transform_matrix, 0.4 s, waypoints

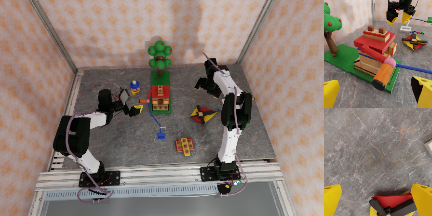R 444 -297 98, 22 -6 -97, -52 -85 -6, 92. L 376 112 139, 43 -87 -24, -89 -45 0, 92. Camera -175 4 956, 52 -3 -85, -5 -100 0
right matrix: 0.826 -0.520 0.220 0.444 -0.520 -0.852 -0.062 -0.297 0.219 -0.063 -0.974 0.098; gripper: 0.092
left matrix: 0.112 -0.894 0.434 0.376 -0.216 -0.449 -0.867 0.112 0.970 0.003 -0.243 0.139; gripper: 0.092

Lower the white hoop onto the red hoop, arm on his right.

right matrix: 0.580 -0.797 0.169 0.434 -0.734 -0.601 -0.315 -0.354 0.353 0.059 -0.934 0.088
left matrix: 0.113 -0.894 0.433 0.376 -0.216 -0.447 -0.868 0.112 0.970 0.004 -0.244 0.139; gripper: 0.093
